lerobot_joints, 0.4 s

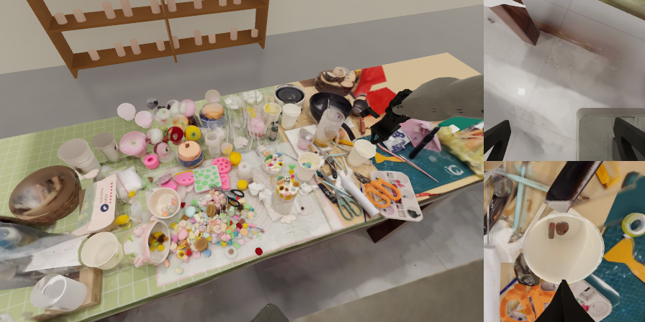R joints -14 -91 62 68 -78 -37 26, 309 -816 156, 7 -1 -100, -8 -100 0, 0. L joints -27 50 -21 -108 65 30 -32, 327 330 21, 43 0 -90, 0 -100 0, 89. Torso joints -66. Base. Head -40 54. Camera 182 5 861, 44 -40 -80, -65 -76 2
{"right_j1.pos": -14.4, "right_j2.pos": -91.4, "right_j3.pos": 62.0, "right_j4.pos": 67.6, "right_j5.pos": -77.8, "right_j6.pos": -36.7, "right_j7.pos": 25.9, "right_grip.pos": 0, "left_j1.pos": -26.5, "left_j2.pos": 49.9, "left_j3.pos": -21.3, "left_j4.pos": -108.2, "left_j5.pos": 64.6, "left_j6.pos": 30.1, "left_j7.pos": -32.0, "left_grip.pos": 99, "t1.pos": -66.2, "forward.pos": 0.0, "left.pos": 0.0, "turn_left.pos": 0.0, "pan.pos": -39.9, "tilt.pos": 53.6}

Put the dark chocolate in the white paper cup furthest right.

{"right_j1.pos": -14.6, "right_j2.pos": -93.7, "right_j3.pos": 62.0, "right_j4.pos": 73.3, "right_j5.pos": -81.3, "right_j6.pos": -37.8, "right_j7.pos": 22.1, "right_grip.pos": 33, "left_j1.pos": -26.5, "left_j2.pos": 49.9, "left_j3.pos": -21.3, "left_j4.pos": -108.2, "left_j5.pos": 64.6, "left_j6.pos": 30.1, "left_j7.pos": -32.0, "left_grip.pos": 99, "t1.pos": -66.2, "forward.pos": 0.0, "left.pos": 0.0, "turn_left.pos": 0.0, "pan.pos": -39.9, "tilt.pos": 53.6}
